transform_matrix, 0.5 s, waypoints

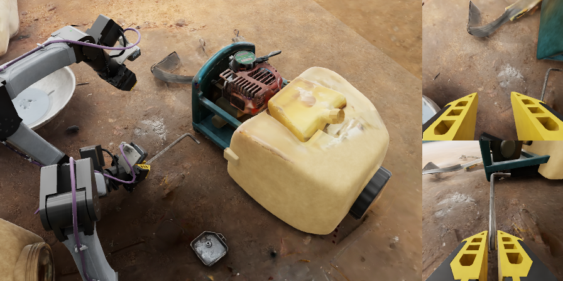R 237 133 44, 86 21 -47, 20 -98 -6, 10. L 290 339 204, 41 20 -89, 37 -93 -4, 47. Camera 97 -489 986, 31 51 -80, 86 -52 0
right matrix: 0.472 0.204 0.858 0.237 0.047 -0.977 0.206 0.133 0.880 -0.057 -0.471 0.044; gripper: 0.010
left matrix: 0.834 0.370 0.409 0.290 0.314 -0.928 0.199 0.339 0.454 -0.038 -0.890 0.204; gripper: 0.047

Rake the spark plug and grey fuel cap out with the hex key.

right matrix: 0.485 0.208 0.850 0.246 0.114 -0.978 0.174 0.127 0.867 0.012 -0.498 0.025; gripper: 0.000
left matrix: 0.855 0.348 0.384 0.288 0.315 -0.938 0.146 0.345 0.411 -0.004 -0.912 0.199
